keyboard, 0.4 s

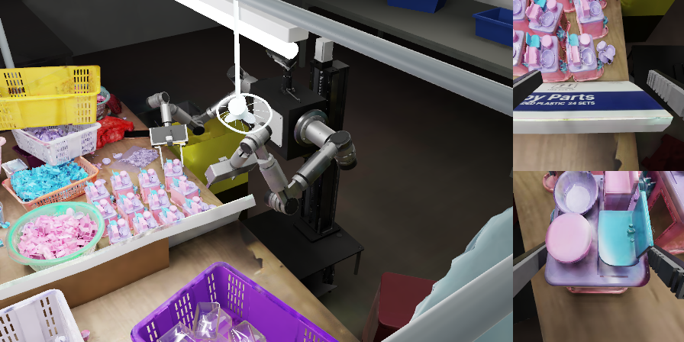R -367 1197 1793, 15 74 -65, -98 1 -21, 77. L -124 1003 1401, -32 79 53, 85 0 53, 92. Base. Camera 1278, 0 56 83, 100 0 0

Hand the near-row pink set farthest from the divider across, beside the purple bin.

R> a1 r8 w1 x41
